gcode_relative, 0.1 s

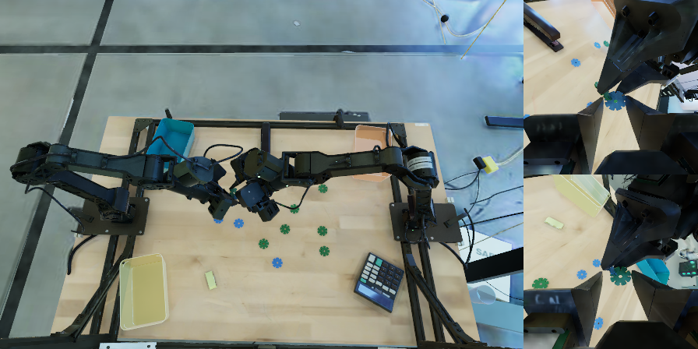R 21 89 187, 0 71 -71, 72 49 50, 42. L 2 109 184, -1 -71 -71, -71 -50 50, 31. Camera -305 16 1027, 42 1 -91, 2 -100 0

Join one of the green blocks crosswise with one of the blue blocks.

T1 G91 G1 X-1.0 Y-9.7 Z10.0 A0.0 B0.0 C0.0 S41.5
T2 G91 G1 X0.0 Y0.0 Z0.0 A0.0 B0.0 C0.0 S26.3
